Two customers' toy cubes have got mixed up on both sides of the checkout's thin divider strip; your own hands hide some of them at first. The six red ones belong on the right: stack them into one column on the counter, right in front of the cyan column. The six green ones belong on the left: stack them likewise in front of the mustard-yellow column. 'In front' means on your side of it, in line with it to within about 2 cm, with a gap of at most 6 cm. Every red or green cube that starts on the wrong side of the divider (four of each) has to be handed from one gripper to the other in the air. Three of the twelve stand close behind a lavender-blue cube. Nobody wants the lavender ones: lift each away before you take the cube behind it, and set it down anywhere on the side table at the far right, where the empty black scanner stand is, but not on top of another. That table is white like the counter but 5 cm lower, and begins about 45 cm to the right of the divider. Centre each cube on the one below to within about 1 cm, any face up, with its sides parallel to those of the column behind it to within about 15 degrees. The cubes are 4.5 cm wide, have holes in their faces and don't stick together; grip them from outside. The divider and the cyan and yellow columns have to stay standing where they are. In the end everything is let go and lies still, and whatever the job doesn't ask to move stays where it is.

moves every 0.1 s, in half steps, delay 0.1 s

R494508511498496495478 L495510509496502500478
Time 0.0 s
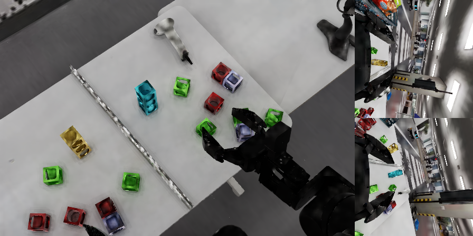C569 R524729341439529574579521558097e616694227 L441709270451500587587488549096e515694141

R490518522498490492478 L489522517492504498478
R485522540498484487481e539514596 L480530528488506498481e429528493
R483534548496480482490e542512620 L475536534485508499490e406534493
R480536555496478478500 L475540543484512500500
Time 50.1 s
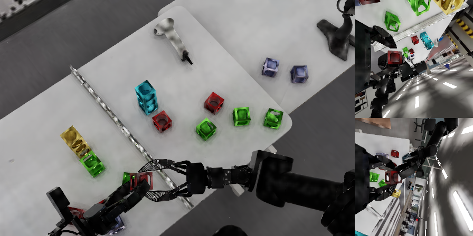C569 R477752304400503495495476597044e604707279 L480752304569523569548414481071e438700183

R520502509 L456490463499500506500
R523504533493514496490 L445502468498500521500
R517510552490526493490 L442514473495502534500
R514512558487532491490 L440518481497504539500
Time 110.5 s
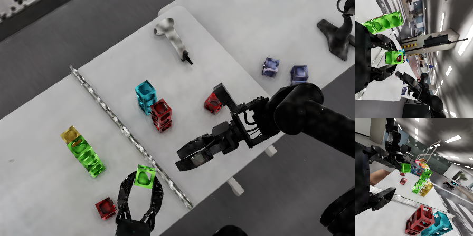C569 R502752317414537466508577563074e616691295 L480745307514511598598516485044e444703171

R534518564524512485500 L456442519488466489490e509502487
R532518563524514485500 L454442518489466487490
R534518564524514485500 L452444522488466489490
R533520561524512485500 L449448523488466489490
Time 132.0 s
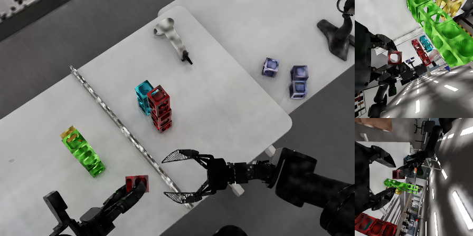C569 R490750305400504494494476597074e612703275 L478754303567527569552416483044e444704181

R499500497 L508490511
R498502495 L508492511502500496490
R498502495 L507490513503500495490
L504492509
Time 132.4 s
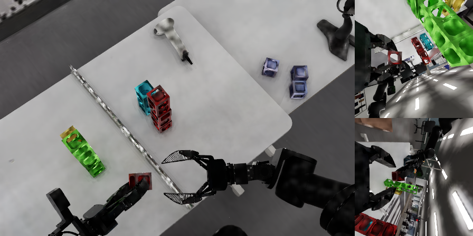C569 R490750305400504494494476597074e612704274 L480753304568524569549415482044e444705183

L500494504
L498494504
L498494504
L498494504
L498494504
L499496502
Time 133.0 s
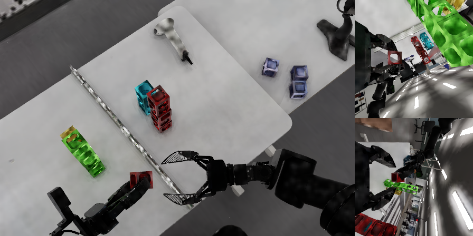C569 R490750305400504494494476597074e612704274 L481752305568523569548414482044e445705184

hold
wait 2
R487502500
R472504501503498499500
R452502501
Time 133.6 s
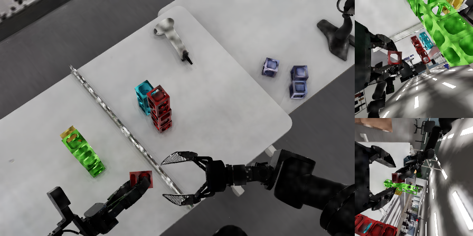C569 R489751304400504494493476597074e611704274 L481752305568523569548414481044e445705184

R438500501
R446500498500500500483
R463500501500500500483
R480500503500500500460
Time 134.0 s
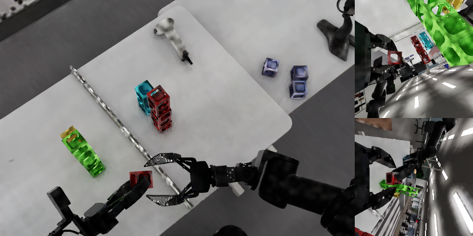C569 R479751304400504493493475597068e605707275 L481752305568523570548414481044e445705184

R487498502500500500460
R494500503500500500460
R496502498500500500460
R498502499500500500460 L502500501500500500531
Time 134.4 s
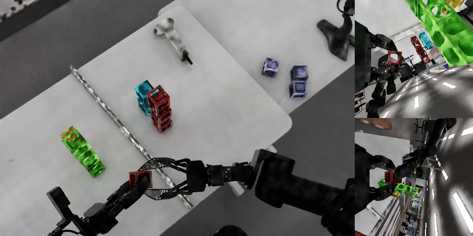C569 R477751304400504494493475597044e603708275 L480752305568523570548414482044e445705184

R498500499500500500460 L502498501500500500531
L492496489500500500527
L480496478497500501513
R509494505498502499490 L466494466
